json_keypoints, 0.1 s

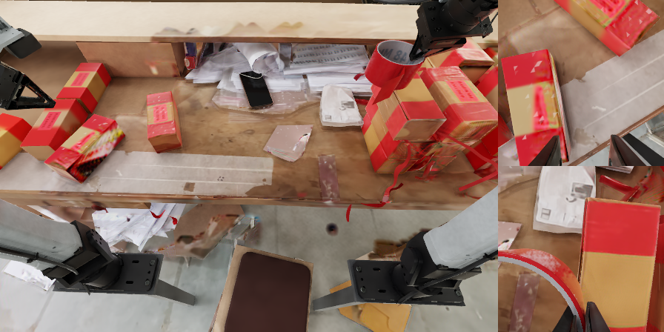R 367 -311 289, 40 4 -92, 14 -99 1, 7. L 268 420 251, 42 -26 -87, -50 -86 2, 30. Camera -82 1 553, 56 3 -83, 3 -100 -1
{"right": {"points": [319.3, -316.2, 399.3, 365.5, -297.5, 289.3, 369.2, -324.2, 289.6]}, "left": {"points": [218.1, 451.6, 355.0, 255.9, 398.6, 251.2, 281.0, 441.7, 250.3]}}

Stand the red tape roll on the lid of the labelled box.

{"right": {"points": [323.8, -351.7, 405.5, 371.6, -332.7, 296.6, 375.2, -352.4, 296.6]}, "left": {"points": [217.9, 451.4, 354.8, 255.8, 398.3, 251.0, 281.0, 441.7, 250.2]}}
